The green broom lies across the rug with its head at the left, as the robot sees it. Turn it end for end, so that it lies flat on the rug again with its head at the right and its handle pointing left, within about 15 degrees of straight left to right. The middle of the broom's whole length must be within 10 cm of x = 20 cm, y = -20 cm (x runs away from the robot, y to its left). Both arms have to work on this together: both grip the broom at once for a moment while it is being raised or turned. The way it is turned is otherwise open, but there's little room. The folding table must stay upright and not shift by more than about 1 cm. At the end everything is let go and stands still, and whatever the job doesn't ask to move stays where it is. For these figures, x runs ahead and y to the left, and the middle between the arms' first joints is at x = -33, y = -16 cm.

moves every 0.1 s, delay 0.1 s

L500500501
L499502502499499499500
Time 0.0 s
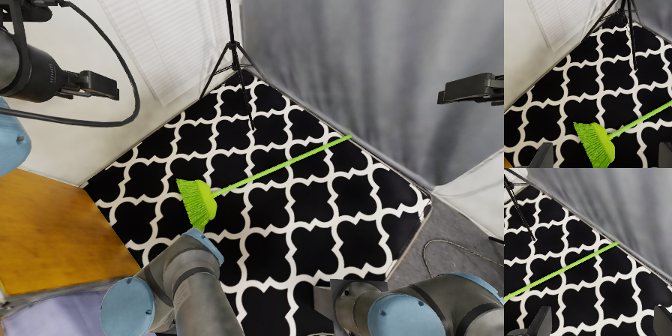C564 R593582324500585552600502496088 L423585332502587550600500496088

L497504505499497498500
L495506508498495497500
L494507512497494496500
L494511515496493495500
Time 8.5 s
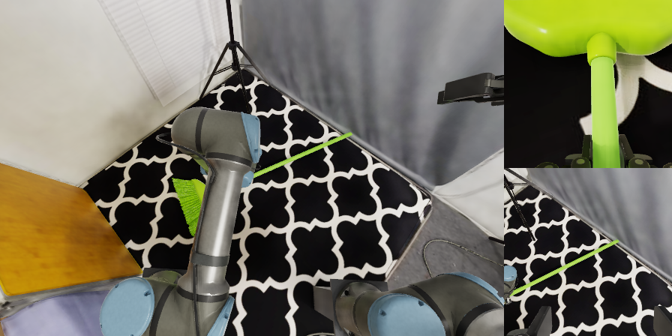C564 R593582324500585552600502496088 L460783355452585478457500590023

L492493498
L490493497500500501490
L486491495
L491494498
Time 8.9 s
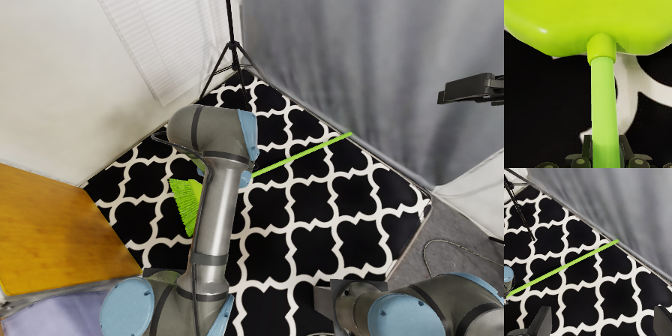C564 R593582324500585552600502496088 L456781353451584477457500590023

L491494498
L490493497500500501490
L486492495
L491494497
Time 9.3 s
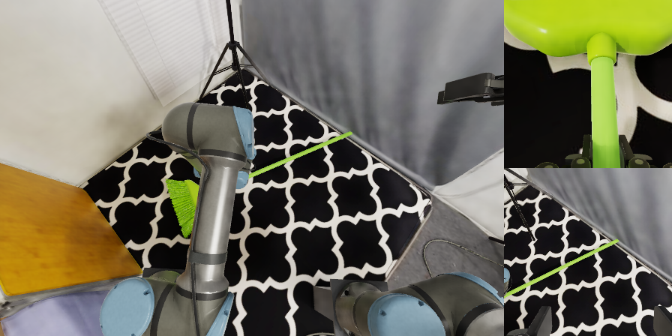C564 R593582324500585552600502496088 L453779352451584477457499590023

L491495497
L490494497500500501490
L486493495
L491494497
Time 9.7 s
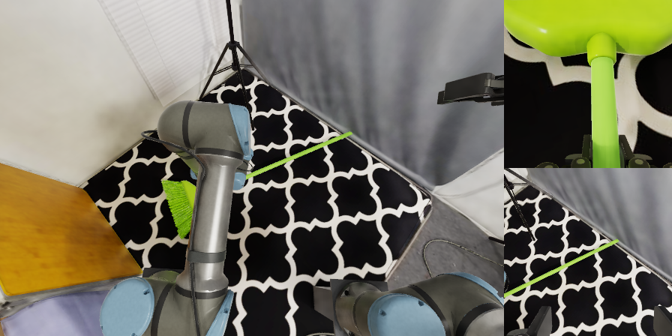C564 R593582324500585552600502496088 L450777350450584477457499590023

L491495497500501500490
L489494497500502501490
L485493495
L490495497
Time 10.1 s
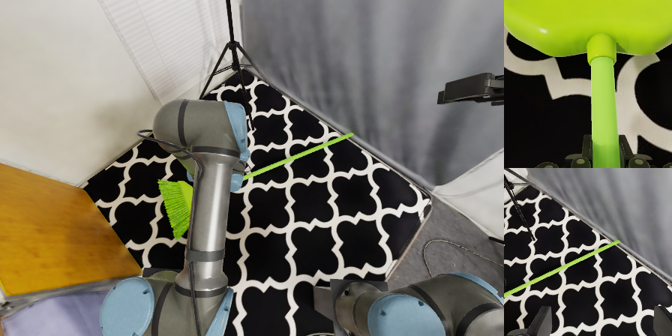C564 R593582324500585552600502496088 L445775348449583477459499591023

L491495497500501500490
L490494497500503500490
L486492495499503501490
L491495497
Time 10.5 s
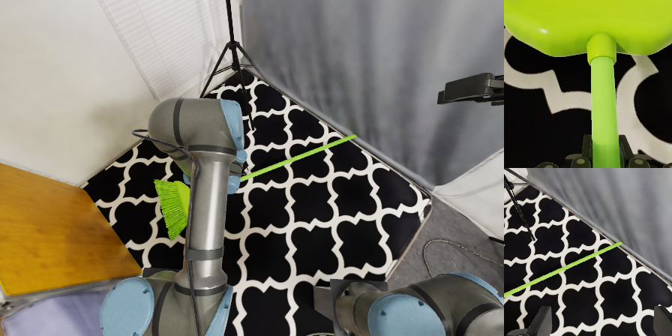C564 R593582324500585552600502496088 L441774346448583478461500592023

L490495497500502501490
L489494496500503500490
L486493495500504501490
L491495497
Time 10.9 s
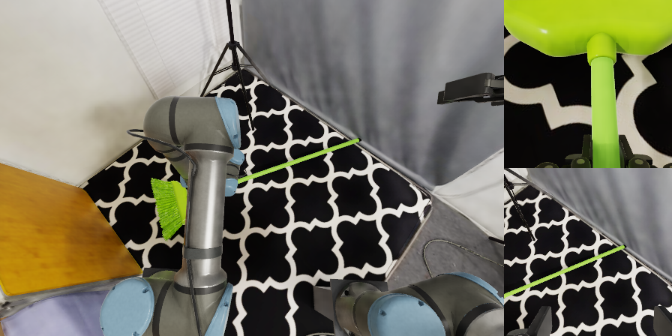C564 R593582324500585552600502496088 L438772344447582479463500593023

L492495497500503501490
L492495497
L490494497500503500490
L491495498500503500490
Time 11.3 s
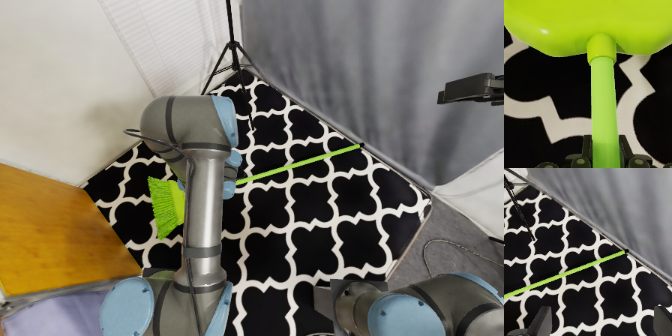C564 R593582324500585552600502496088 L434770343446582481467500594023

L492496498500503501490
L493496498
L494496498500502501490
L494496497
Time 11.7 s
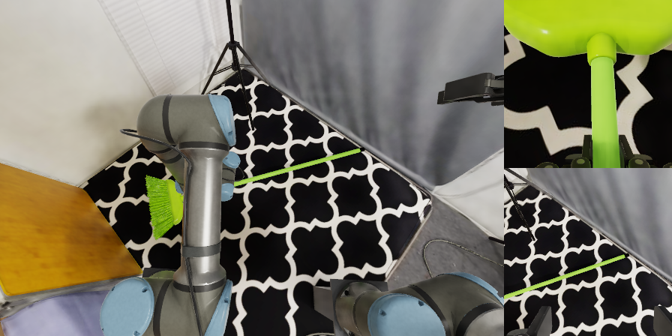C564 R593582324500585552600502496088 L432769342445581482469500595023

L495496499500503500490
L495496499
L495497499
L495497499501501501490
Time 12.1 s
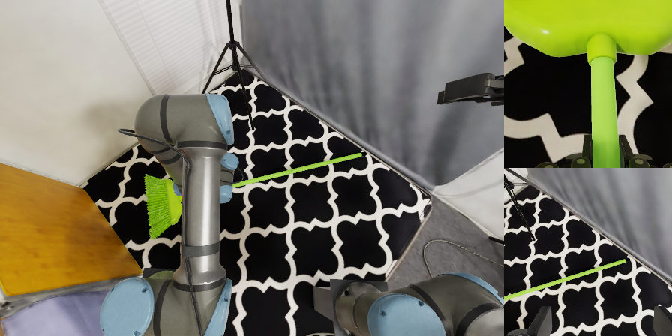C564 R593582324500585552600502496088 L430768341444581484472500596023

L496497500
L497498499500502501490
L498499498
L498499499
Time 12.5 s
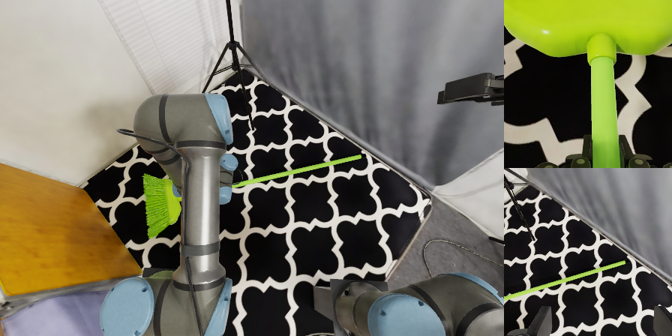C564 R593582324500585552600502496088 L429768341443581485474499596023

L497499499
L497498499
L497498499500501500490
L498498499
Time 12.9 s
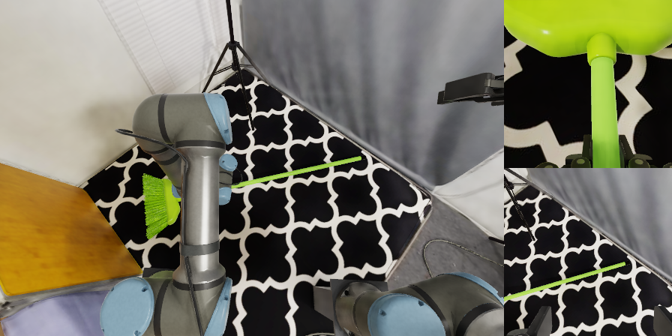C564 R593582324500585552600502496088 L428767340443581485474500597023

L497498500
L497498499500501500490
L497498500
L497497500500502500490
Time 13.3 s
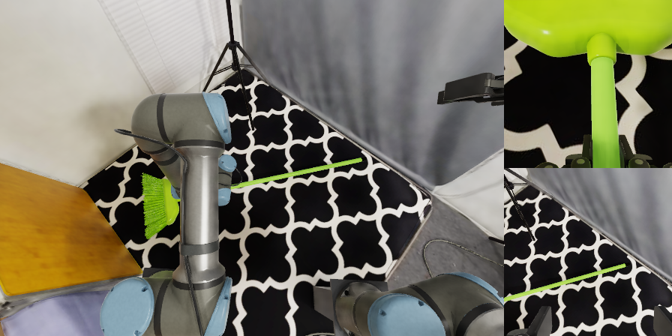C564 R593582324500585552600502496088 L428767340443581486476500597023

L497497500
L498498500
hold
hold
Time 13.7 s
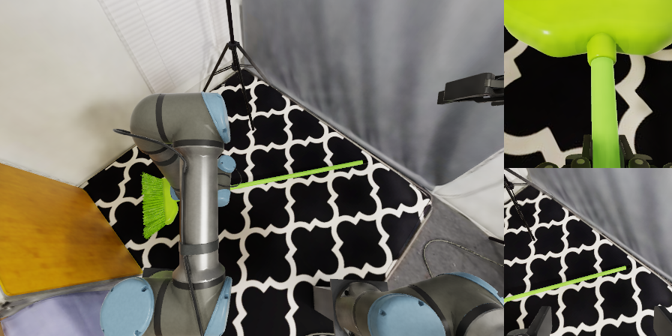C564 R593582324500585552600502496088 L427767340443581486477500597023

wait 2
L501499502
L506498504500500497490
L513496508498501493490
L521493512497501488490
L528489515496502484490
L535483518497502480490
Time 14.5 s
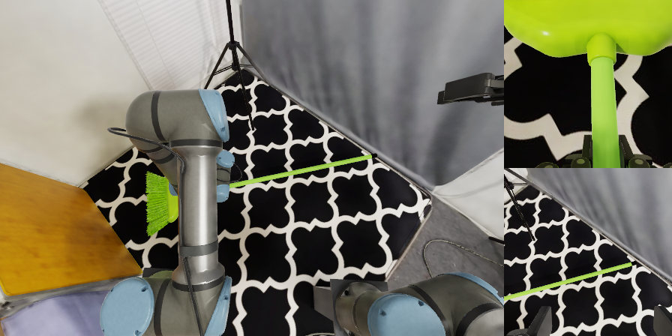C564 R593582324500585552600502496088 L432765342451586485478505597023

L542477521496502477490
L547469522496502475490
L552460523497503473490
L556450522499503472490
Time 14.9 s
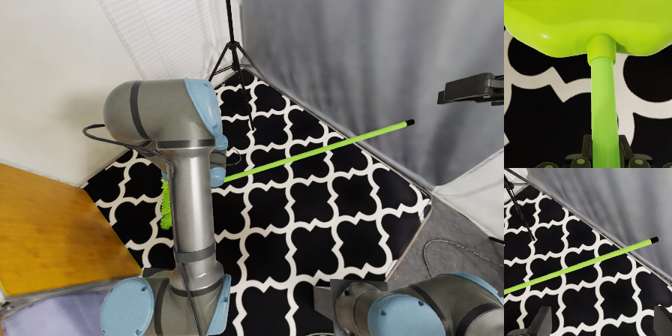C564 R593582324500585552600502496088 L448756350478596481484515597023

L559441522499503470490
L561432521500503470490
L561423520502503469490
L560415518503502469490
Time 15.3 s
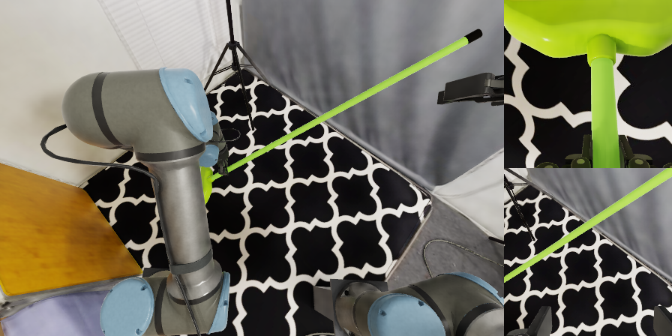C564 R593582324500585552600502496088 L469734358515597481495520598023

L556409517504501469490
L552406515505501471490
L547405513506500473490
L543407511506500474490
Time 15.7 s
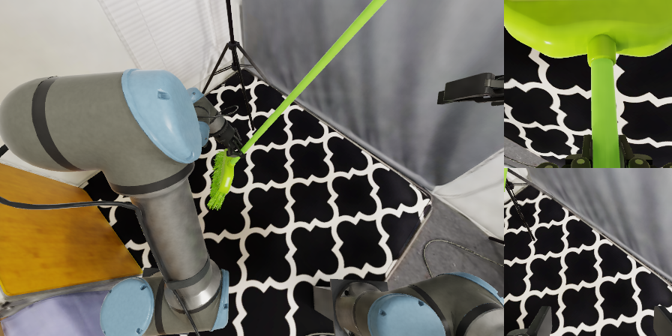C564 R593582324500585552600502496088 L492696364553584486504514599023

L537411509506499476490
L531419507506499479490
L524428505506498482490
L518440504505499486490
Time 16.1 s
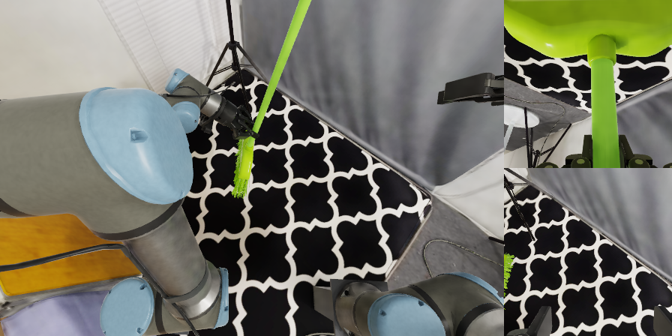C564 R593582324500585552600502496088 L503669366573568492505506600023

L513455502504499489490
L508473501502499494490
L504488501501499497490
L501497500
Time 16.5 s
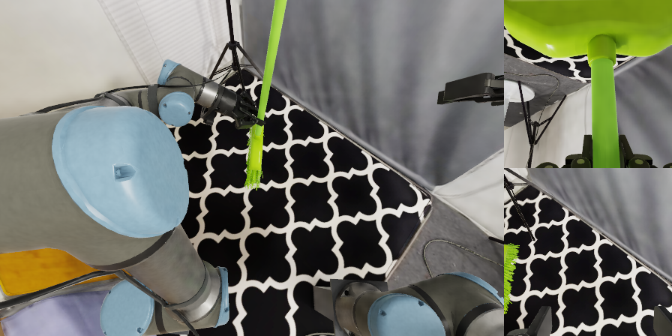C564 R593582324500585552600502496088 L507654367580559496504500600023

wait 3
R498501502
R494503507500502503500
R487506515499504506500
R480510522499506510500
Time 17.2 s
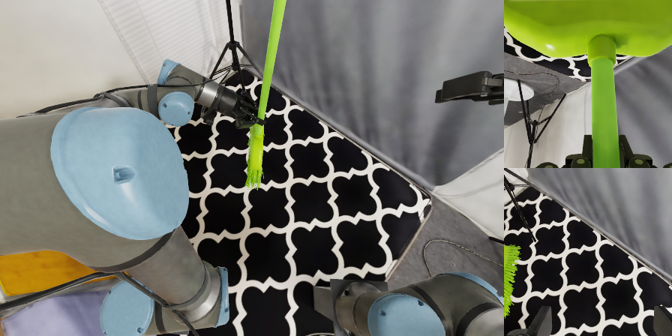C564 R591583326499586552600505494088 L507654367581559496504500600023

R474513529498507513500
R468516535498509517500
R463520540496511519500
R458523543495512521500
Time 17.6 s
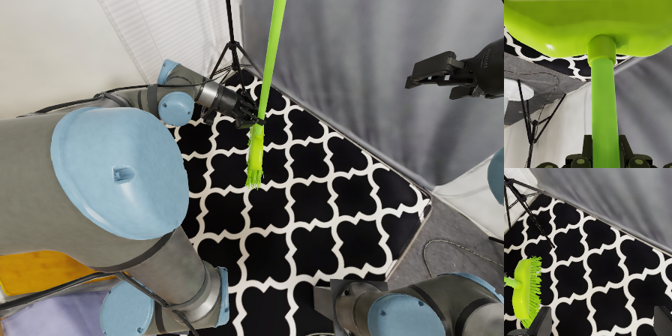C564 R582587336489586550596521485088 L507654367581559496504500600023

R455528545494513523500
R452531545492514525500
R451535545490514526500
R449538543488514526500
